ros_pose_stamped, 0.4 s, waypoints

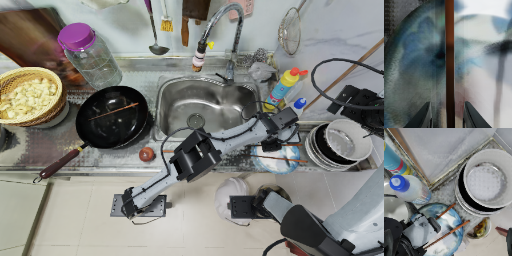R 217 -394 334, 45 -33 -83, -60 -80 0, 98. L 241 -313 37, 1 -49 -87, -100 -3 0, 28. Camera 4 8 709, 42 2 -91, 1 -100 -2
right_pose: {position: {x: 0.2165, y: -0.3935, z: 0.3335}, orientation: {x: 0.907, y: -0.303, z: 0.278, w: 0.090}}
right_gripper: {position: 0.0981}
left_pose: {position: {x: 0.2410, y: -0.3130, z: 0.0369}, orientation: {x: 0.694, y: -0.674, z: 0.180, w: 0.176}}
left_gripper: {position: 0.0281}

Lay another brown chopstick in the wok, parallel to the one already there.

right_pose: {position: {x: 0.2165, y: -0.3935, z: 0.3334}, orientation: {x: 0.907, y: -0.302, z: 0.278, w: 0.090}}
right_gripper: {position: 0.0982}
left_pose: {position: {x: 0.2402, y: -0.3123, z: 0.0350}, orientation: {x: 0.695, y: -0.675, z: 0.174, w: 0.175}}
left_gripper: {position: 0.0284}
